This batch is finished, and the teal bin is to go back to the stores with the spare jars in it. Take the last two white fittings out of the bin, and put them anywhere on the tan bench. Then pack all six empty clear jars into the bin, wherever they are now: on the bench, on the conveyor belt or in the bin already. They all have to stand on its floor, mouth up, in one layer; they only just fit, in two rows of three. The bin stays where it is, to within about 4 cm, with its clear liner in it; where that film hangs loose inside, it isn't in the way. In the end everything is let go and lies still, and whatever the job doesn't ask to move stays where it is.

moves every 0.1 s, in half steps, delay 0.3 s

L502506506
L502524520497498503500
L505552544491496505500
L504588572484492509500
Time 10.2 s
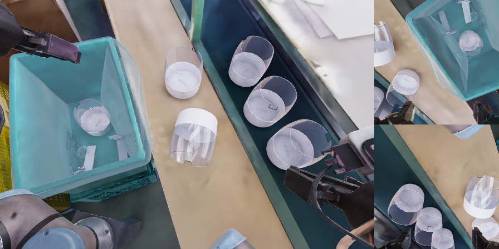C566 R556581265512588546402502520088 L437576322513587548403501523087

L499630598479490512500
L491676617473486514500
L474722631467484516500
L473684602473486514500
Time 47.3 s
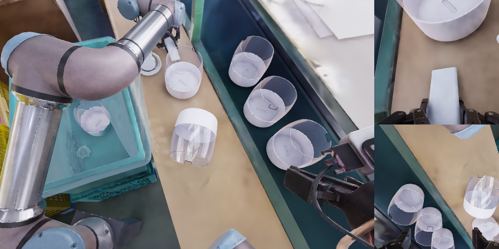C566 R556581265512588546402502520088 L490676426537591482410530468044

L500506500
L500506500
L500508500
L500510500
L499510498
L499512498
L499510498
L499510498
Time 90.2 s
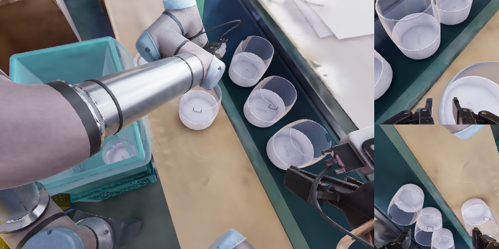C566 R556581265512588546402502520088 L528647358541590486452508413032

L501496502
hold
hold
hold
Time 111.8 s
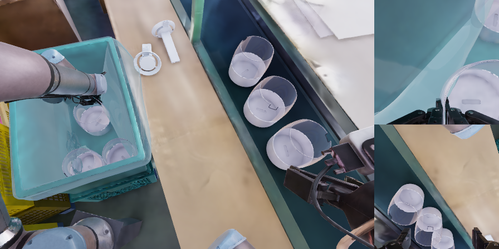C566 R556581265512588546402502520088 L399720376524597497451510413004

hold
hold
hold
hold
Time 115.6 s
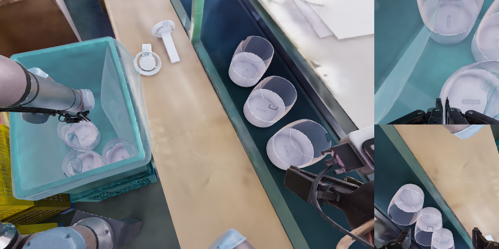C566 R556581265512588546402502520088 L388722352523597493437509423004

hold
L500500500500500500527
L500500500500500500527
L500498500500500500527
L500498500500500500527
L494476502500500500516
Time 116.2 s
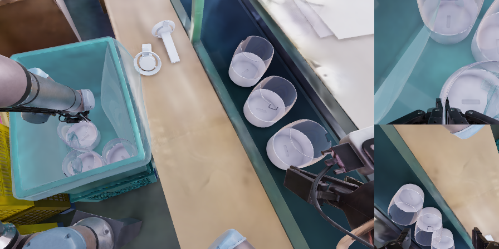C566 R556581265512588546402502520088 L388722352523597492437509423004

L488456503
L502418501506508505500
L518388497510514507500
L550370487518524511500
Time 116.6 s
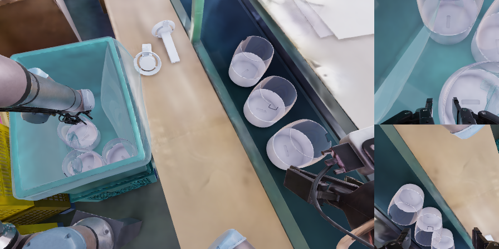C566 R556581265512588546402502520088 L387722352523597492437509423031

L577362479520530513500
L598360473525536514500
L610362470527538515500
L618362468529540512500
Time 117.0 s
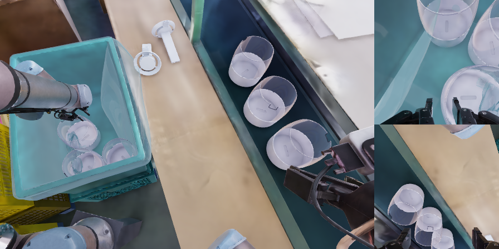C566 R556581265512588546402502520088 L389710352520598495433510426032

L590396474524532510500
L592398473523532508500
L597396474523532508500
L606384471528536509500
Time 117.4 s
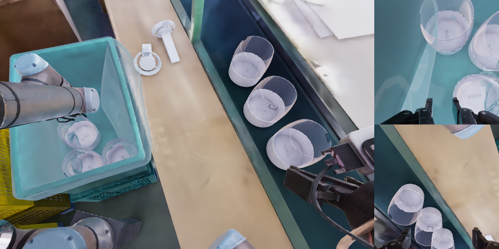C566 R556581265512588546402502520088 L401693349514599503422513439032

L616374468529538508500
L620370467531540508500
L622366467531540506500
L623366466532540503500
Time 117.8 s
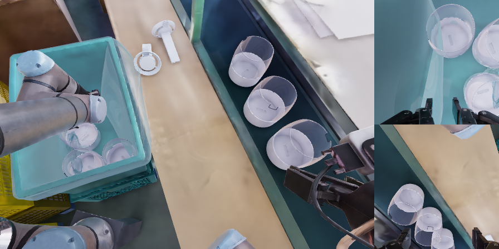C566 R556581265512588546402502520088 L413680345512599511414516451032

L594398473523532502500
L594398473525532501500
L596396472525532501500
L577418478519526501500
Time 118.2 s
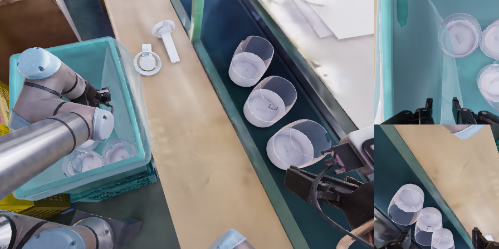C566 R556581265512588546402502520088 L427664342512597522407519468032

L555442482515518500500
L532468489508510500500
L517484493504506501500
L507494496
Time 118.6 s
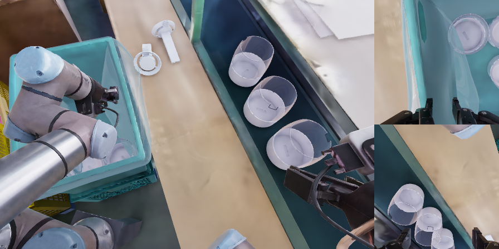C566 R556581265512588546402502520088 L438652339515594530404521482032

L503498497
hold
hold
hold
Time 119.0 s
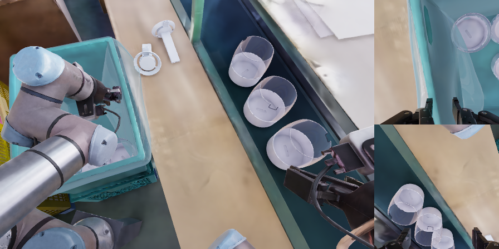C566 R556581265512588546402502520088 L441649338516593532403521486032

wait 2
L520496511502504499500
L574484539508520498500
L659466574517544495500
L766446604529572492500
L738452589525564493500
L821446587533584490500
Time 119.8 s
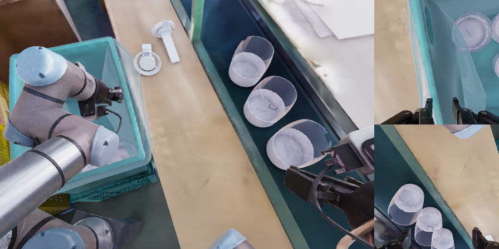C566 R556581265512588546402502520088 L444649339517593532403521489032

L750460558525564493500
L838454543535582490500
L766466525526564490500
L700474513521548492500
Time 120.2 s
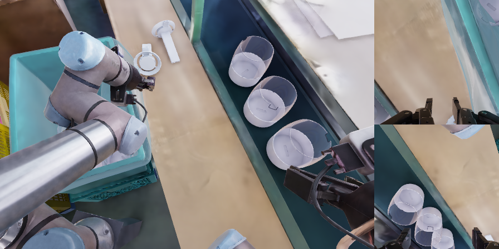C566 R556581265512588546402502520088 L474643351529589536405523519032

L776470488528564490500
L716478485522550491500
L819472451532572487500
L753480453526558488500
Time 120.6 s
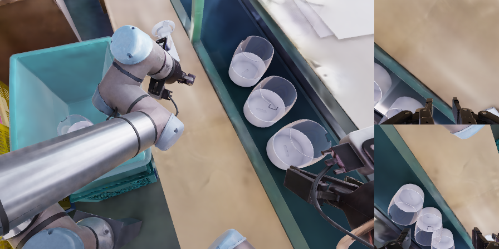C566 R556581265512588546402502520088 L506639355542583536415523547032

L817480414531572485500
L741486426524554489500
L773486393529562485500
L702490414521546488500
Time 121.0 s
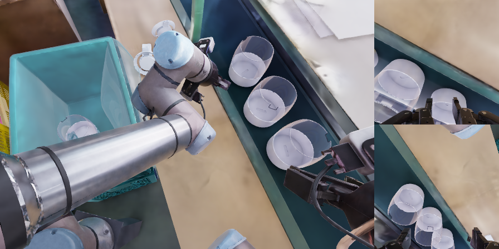C566 R556581265512588546402502520088 L538636351554577532431520569032

L706492400521548488500
L670494411518540489500
L623496431512530492500
L580498454508518493500
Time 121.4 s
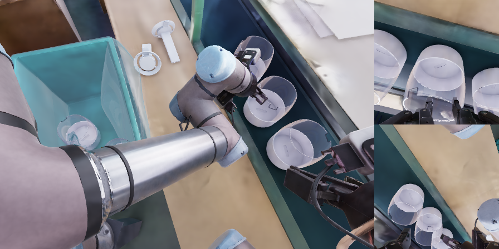C566 R556581265512588546402502520088 L565635342564572527448515584032

L545498474505510496500
L523498487
L513498494
L508498498
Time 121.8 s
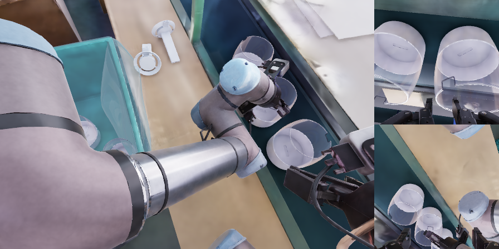C566 R556581265512588546402502520088 L584634332571567521463511592032

hold
hold
hold
hold
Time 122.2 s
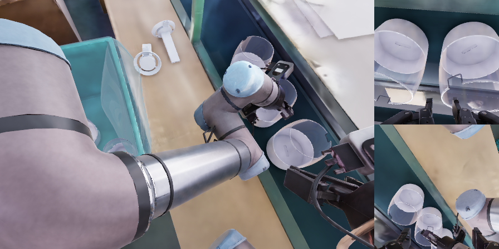C566 R556581265512588546402502520088 L586634331572567520464510593032

hold
L521522506
L562564519
L582586524
L573578520
L552556514
L529534508
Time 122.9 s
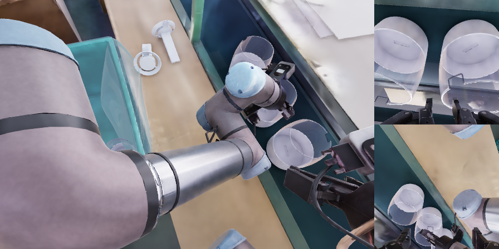C566 R556581265512588546402502520088 L589637332572567520464510593032

L513518502
L506508500
L502504499
hold
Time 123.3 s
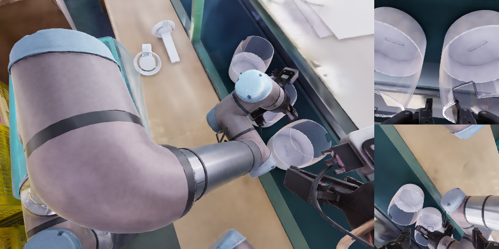C566 R556581265512588546402502520088 L596644334572567520464510593032

hold
hold
L500498500499500498468
L500498500499500498468
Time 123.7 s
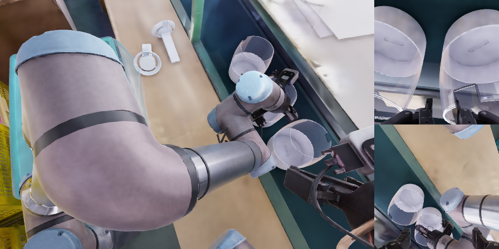C566 R556581265512588546402502520088 L597645334572567520464510593032

L500498500500500500468
hold
L498502501500500500482
L498502501500500500493
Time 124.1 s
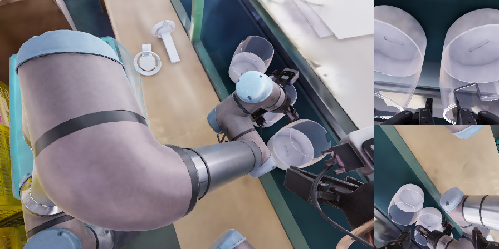C566 R556581265512588546402502520088 L597645334572566520464510593025

L498500501500500500493
L498500501500500500493
L498498501
L498496501
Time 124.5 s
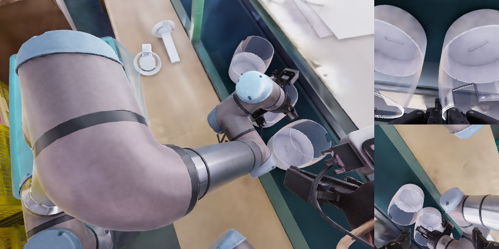C566 R556581265512588546402502520088 L597645334572566520464510593007

L498490501
L498484501
L498484501
L501484502
L501486502
L501490502
L501490502
L501490502
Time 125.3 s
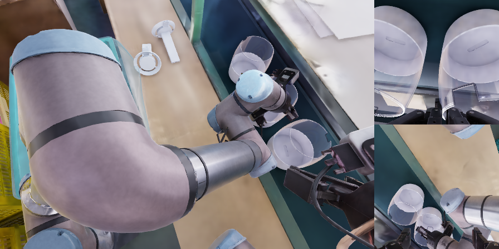C566 R556581265512588546402502520088 L597644333572567520464510593007

L501492502
L501494502
hold
hold
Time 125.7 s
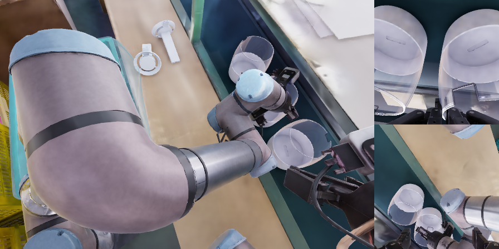C566 R556581265512588546402502520088 L597644333572566520464510593007

hold
hold
hold
L491498496
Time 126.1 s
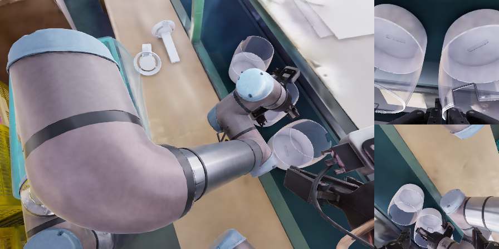C566 R556581265512588546402502520088 L597643334572566520464510593007

L481494493
L471488488
L464486485
L460484483
L458484483
L463488486
L463486488
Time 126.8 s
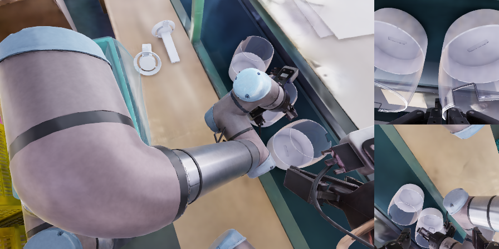C566 R556581265512588546402502520088 L594641333572566520464510593007

L461486488
L459484489500498500493
L457482490
L457480490501496502493
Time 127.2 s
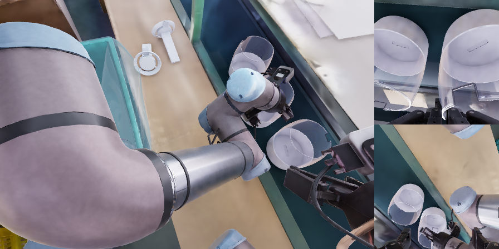C566 R556581265512588546402502520088 L590639331572566520464510593007

L455480490
L457482490
L428462496499488502493
L399440504499478502493
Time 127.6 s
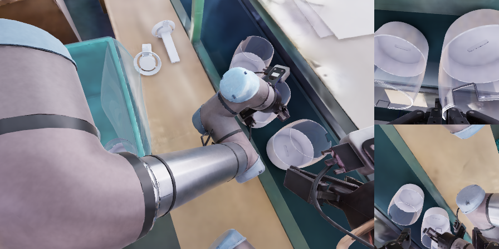C566 R556581265512588546402502520088 L585637330572566521464510593007

L377416521499464504493
L363400538499454504493
L359390552502446506493
L390414545501458504493
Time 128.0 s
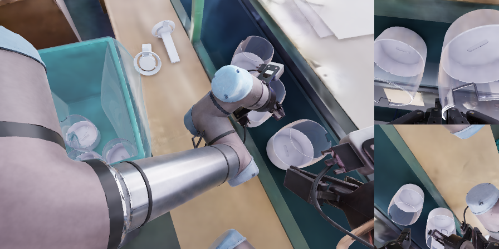C566 R556581265512588546402502520088 L577632329571566524460510591007

L389412549502454506493
L423438535499468504493
L445458525499478502493
L467476514499486502493
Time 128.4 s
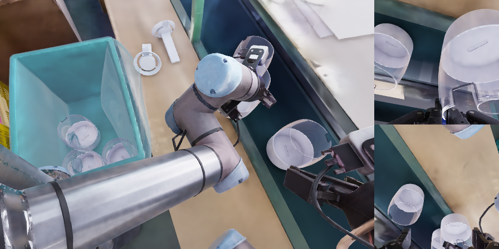C566 R556581265512588546402502520088 L563621334564567536445509583007

L483488507500492500493
L493496504
L497498503
hold
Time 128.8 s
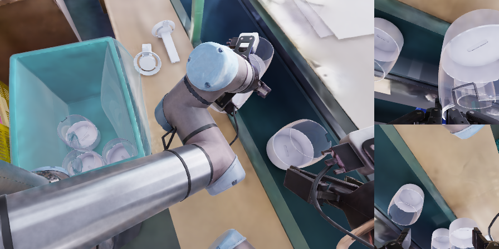C566 R556581265512588546402502520088 L555614338559568544435508575007

hold
hold
L501504498
L501502498
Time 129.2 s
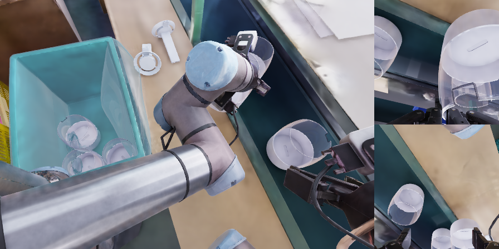C566 R556581265512588546402502520088 L553613338558568545433508574007

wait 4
L482502511501498502493
L433502542501490502493
L358504585502476499493
L266504627504460499493
L293504611504464499493
L225506622506454498493
L288504587506466498493
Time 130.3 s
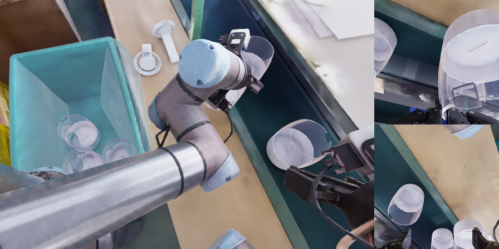C566 R556581265512588546402502520088 L547614342556568547430507571007

L220508590506456500493
L283506563506466500493
L215510558506454500493
L278508540506464500493
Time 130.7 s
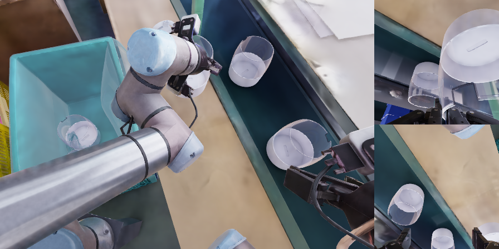C566 R556581265512588546402502520088 L518615357547567557419507559007

L219512530506454500493
L284508517504464501493
L242512502506458500493
L229514485506454500493
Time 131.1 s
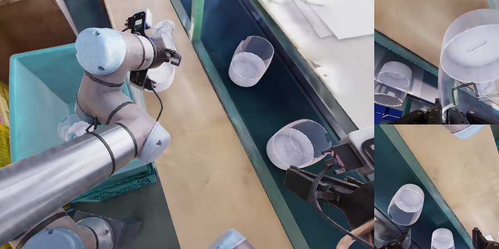C566 R556581265512588546402502520088 L488616364537566566411505545007

L283512484504464501493
L295512475504464501493
L343510475504472501493
L390506480502480501493
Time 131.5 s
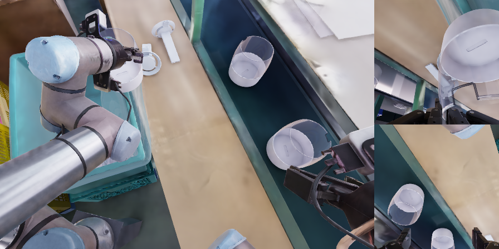C566 R556581265512588546402502520088 L458617365525564572404504529007

L430504487502488501493
L460500493500494500493
L480500495
L489498497
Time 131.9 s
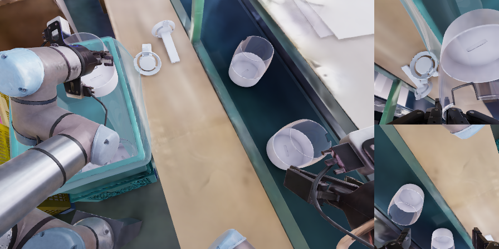C566 R556581265512588546402502520088 L438619363516563576402504518007

L493498498
L496498499
hold
hold
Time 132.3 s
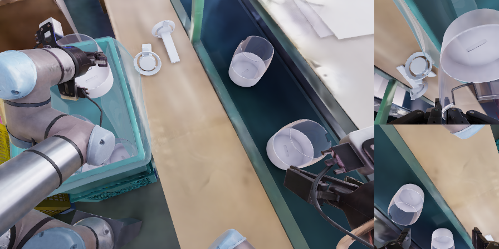C566 R556581265512588546402502520088 L435619362515563576401504516007

hold
hold
hold
L495512510
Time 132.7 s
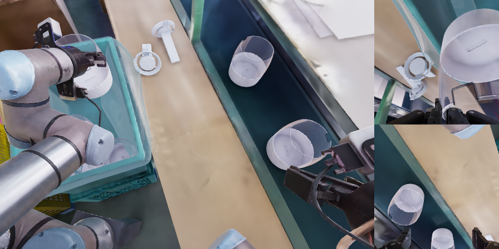C566 R556581265512588546402502520088 L434619362514563576401504516007

L474550531498498501493
L442602557494496502493
L403656574492492500493
L374696576490492501493
L392664559492494500493
L390662545492494500493
L410632526494496500493
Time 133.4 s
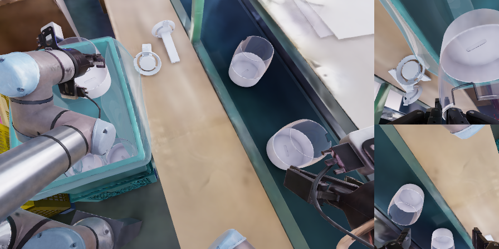C566 R556581265512588546402502520088 L429629368513565575401504514007

L436594515496496499493
L459562508
L478534502
L488518501
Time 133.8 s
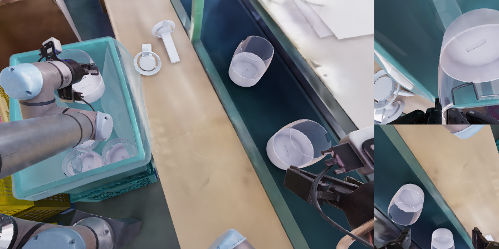C566 R556581265512588546402502520088 L416648374511567573401504511007

L494508500
L498504501
hold
hold
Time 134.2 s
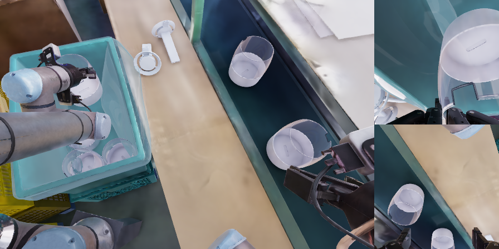C566 R556581265512588546402502520088 L412654375511568573401504510007

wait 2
L495506506
L483526522500496500493
L462558542502490499493
L437598562503482497493
L410642576503476497493
